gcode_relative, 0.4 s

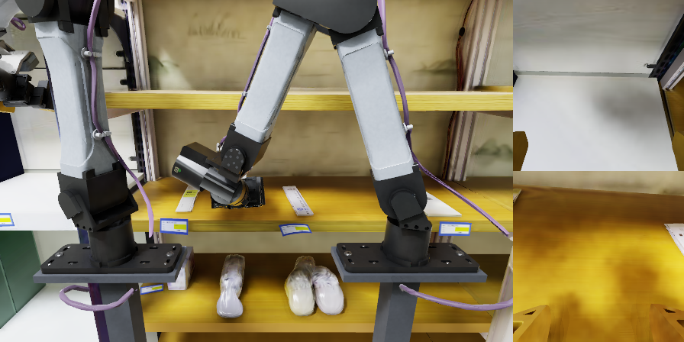R 231 43 42, 91 -7 -41, -3 -99 10, 61. L 269 508 238, 84 1 -54, 2 -100 0, 93. Camera -413 2 293, 96 0 -29, 0 -100 0

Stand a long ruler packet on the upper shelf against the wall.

T1 G91 G1 X23.4 Y39.6 Z-5.1 A4.2 B0.2 C-0.1 S60.3
